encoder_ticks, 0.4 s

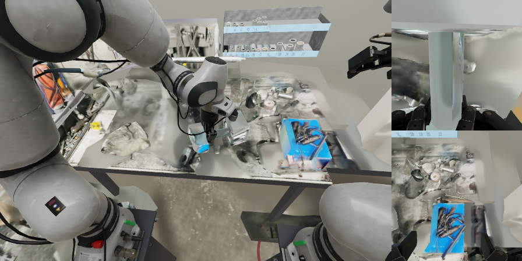R joints -2 -64 -10 -162 -7 128 -5, 352 -399 403, 51 -1 -86, -3 -100 -1, 89. L joints -29 15 -9 -134 7 142 26, 388 37 72, -7 9 -99, -94 -35 3, 41. Camera -121 -21 699, 65 14 -75, 12 -99 -7
2021,1316,1932,207,1972,3501,1989,89,1720,2220,1948,527,2123,3659,2347,41

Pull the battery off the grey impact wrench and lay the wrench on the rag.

2021,1316,1932,207,1972,3501,1989,89,1690,2204,1949,512,2080,3658,2146,0
